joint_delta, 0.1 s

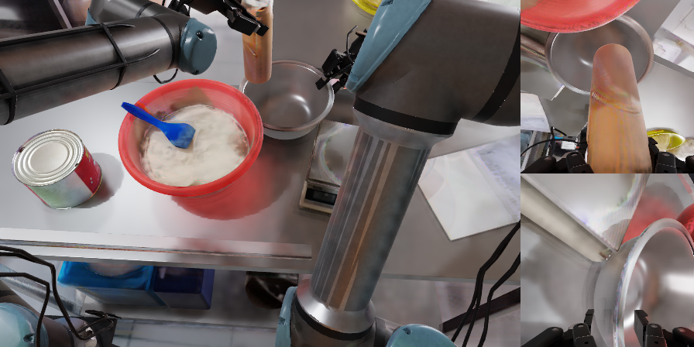R joints 73 -53 80 -92 -57 -41, 656 -214 88, -18 62 -76, -22 73 65, 46. L joints 60 -74 99 -156 -116 26, 619 -39 307, 31 -68 -67, 91 41 0, 59. Camera -46 -83 781, 53 3 -85, 5 -100 -1

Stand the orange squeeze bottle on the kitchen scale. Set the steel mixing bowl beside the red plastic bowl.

R500500500500500500499 L387526514448524471460
